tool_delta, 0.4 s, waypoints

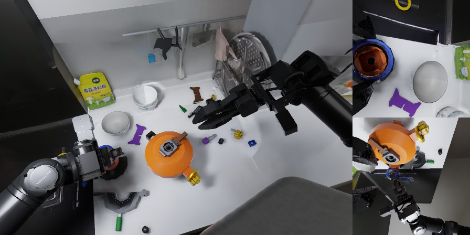R 65 477 302, -84 49 -22, -48 -87 -13, 40. L -265 680 292, -18 87 46, 94 2 33, 76. Camera 766, 0 83 56, 100 0 0

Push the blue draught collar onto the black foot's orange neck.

R500500500501500500501 L495502505500500500458
